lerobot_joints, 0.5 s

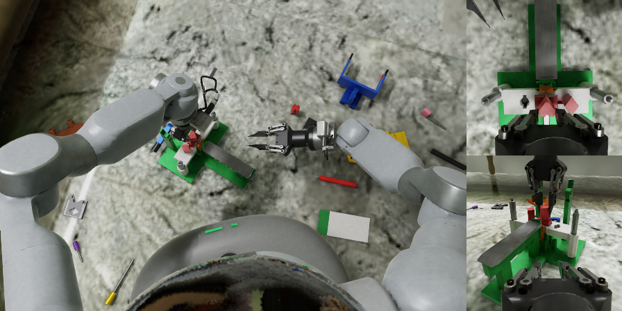R joints -33 55 -36 43 35 34 -46, 431 -123 92, 26 87 -41, 96 -28 1, 26. L joints -3 -74 75 -61 11 9 59, 477 46 110, 0 -1 -100, -72 70 -1, 25. Camera 115 -5 1261, 24 -5 -97, -20 -98 0
{"right_j1.pos": -33.3, "right_j2.pos": 54.9, "right_j3.pos": -35.8, "right_j4.pos": 43.2, "right_j5.pos": 34.5, "right_j6.pos": 34.3, "right_j7.pos": -45.9, "right_grip.pos": 27, "left_j1.pos": -2.7, "left_j2.pos": -74.4, "left_j3.pos": 74.6, "left_j4.pos": -60.7, "left_j5.pos": 10.6, "left_j6.pos": 9.0, "left_j7.pos": 58.9, "left_grip.pos": 26}

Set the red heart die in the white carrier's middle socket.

{"right_j1.pos": -33.3, "right_j2.pos": 54.9, "right_j3.pos": -35.8, "right_j4.pos": 43.2, "right_j5.pos": 34.5, "right_j6.pos": 34.3, "right_j7.pos": -45.9, "right_grip.pos": 26, "left_j1.pos": -1.8, "left_j2.pos": -75.2, "left_j3.pos": 74.9, "left_j4.pos": -58.7, "left_j5.pos": 10.9, "left_j6.pos": 8.3, "left_j7.pos": 57.9, "left_grip.pos": 0}
